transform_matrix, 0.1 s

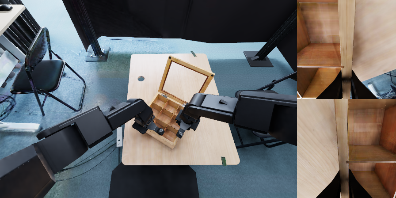R 441 -147 60, -9 3 -100, 54 84 -2, 12. L 439 61 62, 3 5 -100, -85 53 0, 12. Base. Camera 219 27 735, 50 1 -87, 1 -100 -1
right matrix: -0.836 0.542 -0.092 0.441 0.541 0.840 0.034 -0.147 0.096 -0.022 -0.995 0.060; gripper: 0.012
left matrix: -0.528 -0.849 0.034 0.439 -0.847 0.529 0.047 0.061 -0.058 -0.004 -0.998 0.062; gripper: 0.012
base: 0.000 0.000 0.000

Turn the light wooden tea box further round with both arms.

right matrix: -0.776 0.625 -0.088 0.430 0.624 0.781 0.042 -0.141 0.095 -0.023 -0.995 0.061; gripper: 0.009
left matrix: -0.617 -0.786 0.039 0.450 -0.785 0.618 0.041 0.066 -0.056 -0.005 -0.998 0.063; gripper: 0.008
